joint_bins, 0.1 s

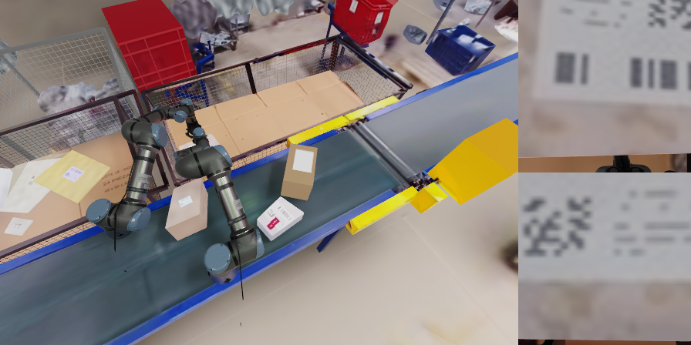R joints -45 -153 -68 -45 92 -3, 649 165 223, 3 7 -100, 74 -67 -3, 88. L joints -78 -159 -50 -77 85 141, 777 312 234, -26 -14 -96, -77 63 12, 0. Camera -150 -550 1628, 50 19 -85, 35 -94 0

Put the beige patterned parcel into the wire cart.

128 123 132 129 128 128 255 129 123 130 130 128 129 1
